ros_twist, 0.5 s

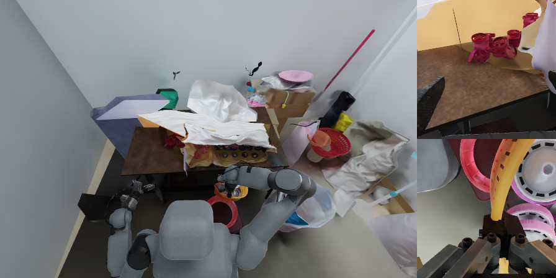R 325 -196 87, -5 -5 -100, 98 -18 -4, 3. L 423 341 212, 95 -22 -24, -23 -97 -2, 100. Camera -77 -66 1216, 63 1 -78, 1 -100 -1

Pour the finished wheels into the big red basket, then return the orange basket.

right_twist: {linear: {x: -0.045, y: 0.090, z: -0.109}, angular: {x: 0.11, y: -0.01, z: -0.11}}
right_gripper: {position: 0.000}
left_twist: {linear: {x: 0.000, y: 0.000, z: 0.000}, angular: {x: 0.00, y: 0.00, z: 0.00}}
left_gripper: {position: 0.100}
